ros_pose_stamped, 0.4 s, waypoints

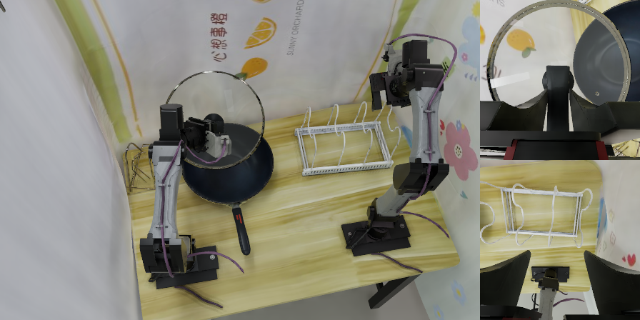R 275 -357 308, 49 0 -87, 0 -100 0, 87. L 288 177 298, 46 -73 -50, -63 12 -77, 35. Camera -446 211 1362, 50 -8 -86, -17 -99 0
right_pose: {position: {x: 0.2751, y: -0.3572, z: 0.3078}, orientation: {x: 0.967, y: -0.002, z: 0.255, w: 0.002}}
right_gripper: {position: 0.0870}
left_pose: {position: {x: 0.2875, y: 0.1773, z: 0.2981}, orientation: {x: -0.433, y: 0.749, z: -0.500, w: 0.019}}
left_gripper: {position: 0.0351}

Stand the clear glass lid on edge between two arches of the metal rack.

right_pose: {position: {x: 0.2751, y: -0.3572, z: 0.3079}, orientation: {x: 0.967, y: -0.002, z: 0.255, w: 0.002}}
left_pose: {position: {x: 0.2786, y: 0.2149, z: 0.3537}, orientation: {x: -0.458, y: 0.641, z: -0.574, w: 0.224}}
left_gripper: {position: 0.0000}
